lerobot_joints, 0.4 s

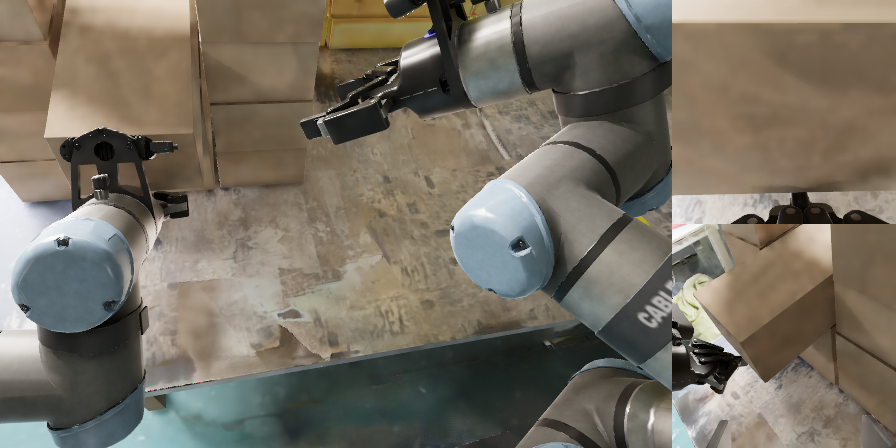R joints -65 -69 -122 -35 115 -7, 436 -121 382, 39 65 -65, 72 -66 -22, 88. L joints -101 -83 -138 -4 95 -5, 473 99 209, 70 -5 -71, -8 -100 -1, 0. Camera 85 7 754, 47 -24 -85, -25 -96 13
{"right_j1.pos": -64.7, "right_j2.pos": -69.0, "right_j3.pos": -122.0, "right_j4.pos": -35.4, "right_j5.pos": 114.7, "right_j6.pos": -6.6, "right_grip.pos": 100, "left_j1.pos": -101.1, "left_j2.pos": -83.1, "left_j3.pos": -138.0, "left_j4.pos": -4.3, "left_j5.pos": 94.8, "left_j6.pos": -4.8, "left_grip.pos": 0}

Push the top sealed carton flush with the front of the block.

{"right_j1.pos": -64.7, "right_j2.pos": -69.0, "right_j3.pos": -122.0, "right_j4.pos": -35.4, "right_j5.pos": 114.7, "right_j6.pos": -6.6, "right_grip.pos": 100, "left_j1.pos": -99.9, "left_j2.pos": -92.4, "left_j3.pos": -127.6, "left_j4.pos": -5.2, "left_j5.pos": 94.0, "left_j6.pos": -3.9, "left_grip.pos": 0}
